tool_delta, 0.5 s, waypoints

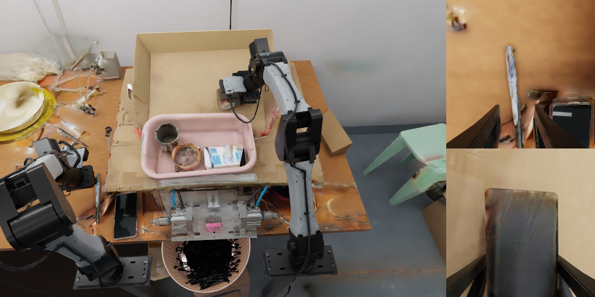R 48 696 720, -46 83 32, -24 -47 85, 66. L -450 821 437, 1 94 35, 98 -7 16, 35. Camera 910, 0 82 57, 100 0 0

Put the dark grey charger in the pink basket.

R530515452497502504457 L500500500500500500501
